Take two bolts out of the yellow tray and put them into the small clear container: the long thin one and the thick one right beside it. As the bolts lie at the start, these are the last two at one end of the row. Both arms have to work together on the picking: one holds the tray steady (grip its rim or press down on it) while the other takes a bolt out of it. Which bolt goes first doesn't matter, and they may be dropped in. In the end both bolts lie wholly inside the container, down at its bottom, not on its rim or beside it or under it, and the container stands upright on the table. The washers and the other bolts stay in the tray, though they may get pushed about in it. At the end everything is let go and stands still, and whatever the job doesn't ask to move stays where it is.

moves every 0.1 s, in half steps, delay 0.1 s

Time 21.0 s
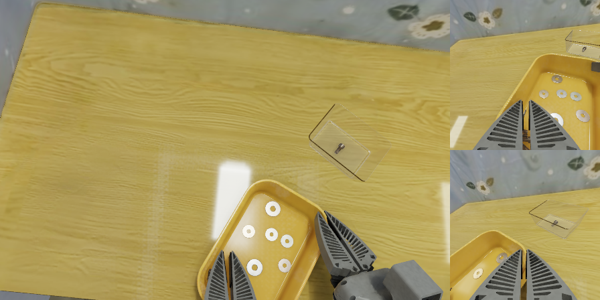C574 R549649263473555579596523516007e568598112 L505651246497564577599513493011e453610123

L498514494494496502500
L494514496496496502500
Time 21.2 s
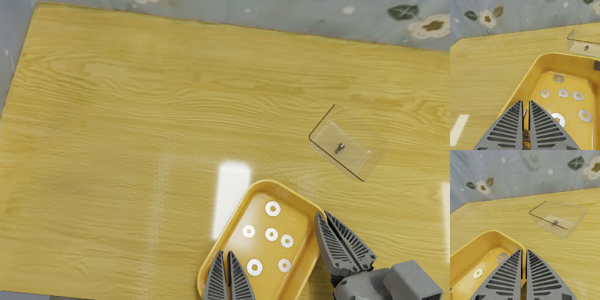C574 R549649263473555579596523516007e568598112 L505652246496565576599513494011e455610122

L498508498
hold
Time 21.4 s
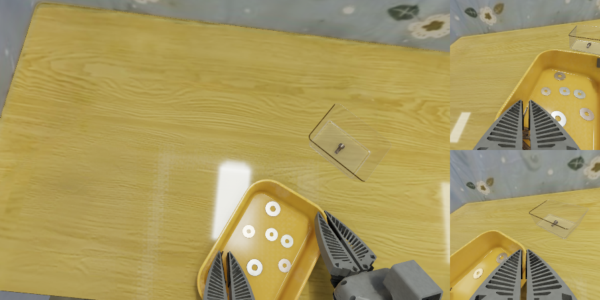C574 R549649263473555579596523516007e568598112 L505654245495566575599514494011e457610122

Le512498495
Le512498495
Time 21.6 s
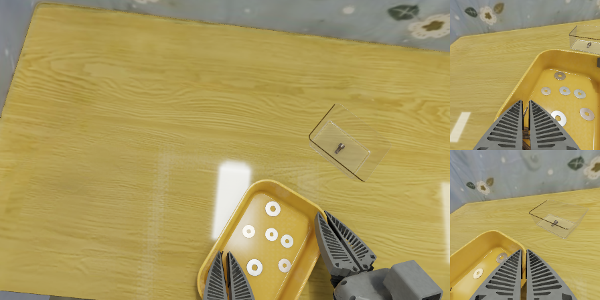C574 R549649263473555579596523516007e568598112 L505654245495566575599514495011e457610122

hold
hold
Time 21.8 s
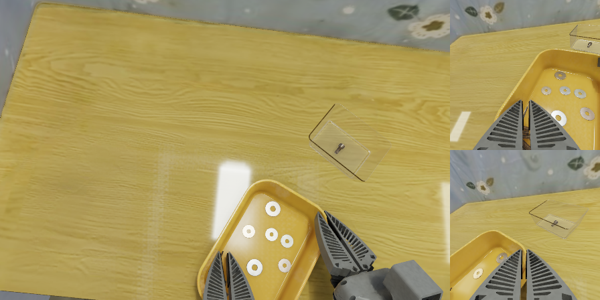C574 R549649263473555579596523516007e568598112 L505654245495566575599514495011e458610121

hold
L500508504496502502500
L500516506492504502500
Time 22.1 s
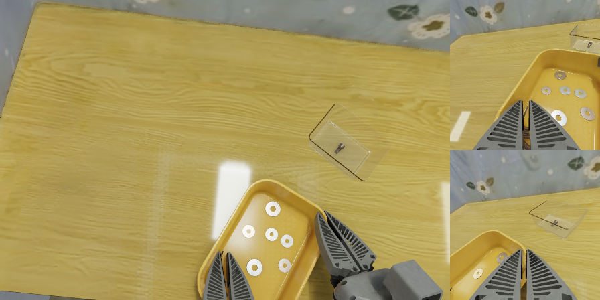C574 R549649263473555579596523516007e568598112 L505654245495567574599514494011e458610122

L498518506492502502500
L500516502494500500500
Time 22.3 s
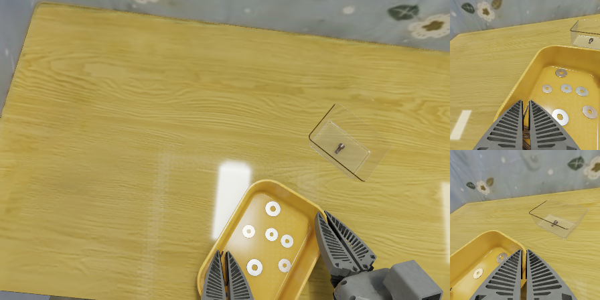C574 R549649263473555579596523516007e568598112 L504656246495568573599515493011e459611123

L500514500
L498510500496500500500
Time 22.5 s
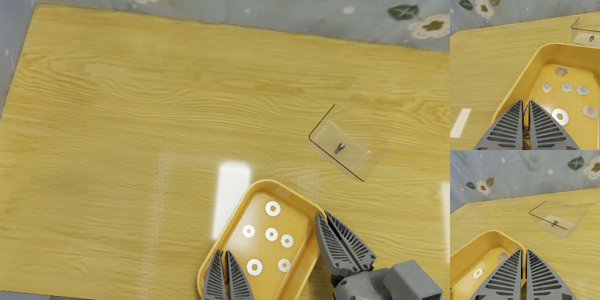C574 R549649263473555579596523517007e568598112 L504658246495570572599514493011e460612124

L498508502
L498506502
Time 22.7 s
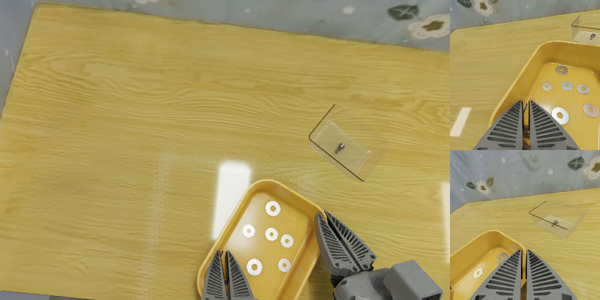C574 R549649263473555579596523517007e568598112 L505658246495570571599514493011e461612124

L498506500
L498506500
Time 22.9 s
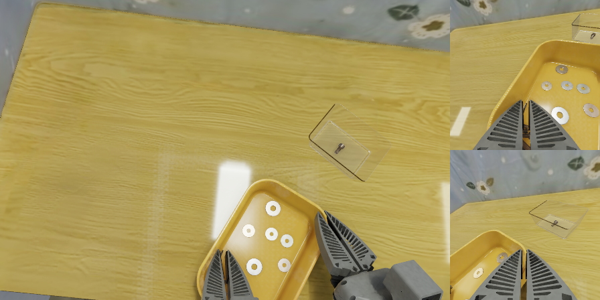C574 R549649263473555579596523517007e568598112 L505659246495571571599514493011e461612124

L500506500498500496500
L502506500498500492500
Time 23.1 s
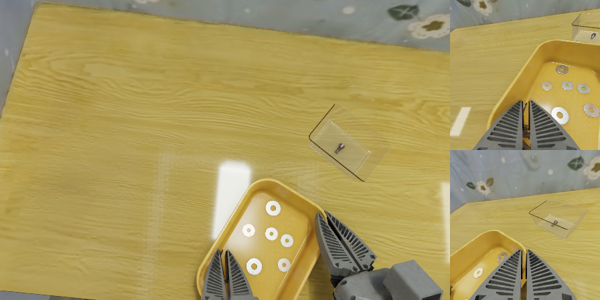C574 R549649263473555579596523516007e568598112 L505659246496570571599513493010e461612124

L504506496496500490500
L506506494497500488500
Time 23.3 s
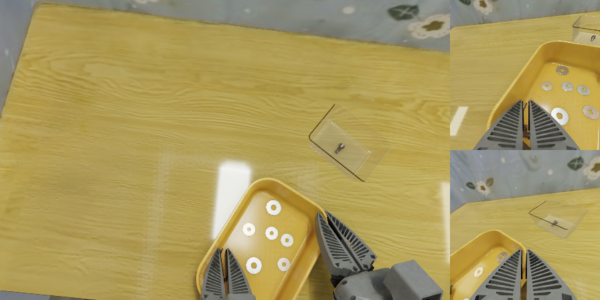C574 R549649263473555579596523516007e568598112 L505659247498571571599509493010e460611123

L504506494498500492495
L502506494498502498495
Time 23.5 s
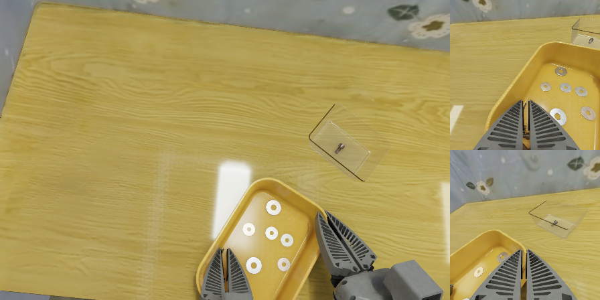C574 R549649263473555579596523516007e568598112 L505659247501571570600506493005e460611122

L500504494498502500495
L500504496
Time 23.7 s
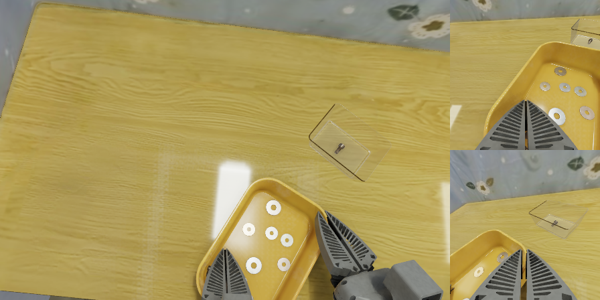C574 R549649263473555579596523516007e568598112 L505659247501571570600506493000e460611122

L500504496
L500504496
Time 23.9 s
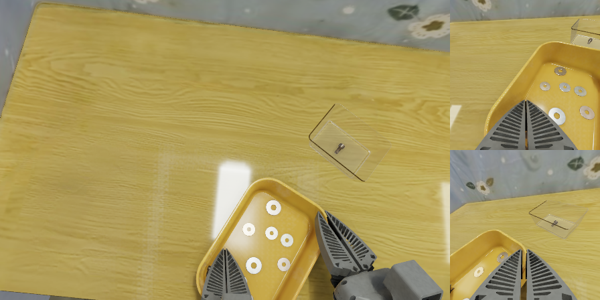C574 R549649263473555579596523516007e568598112 L505659247501571570600506493000e460611122

L500492496502500500506
L502480496504502500500
L508464498512504499500
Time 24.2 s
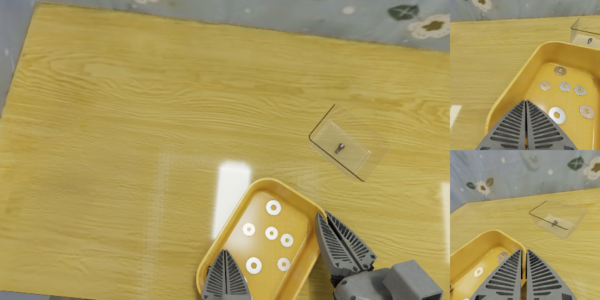C574 R549649263473555579596523516007e568598112 L506658246501571571600506492000e458610121

L508450504518506499500
L514440507520512495500
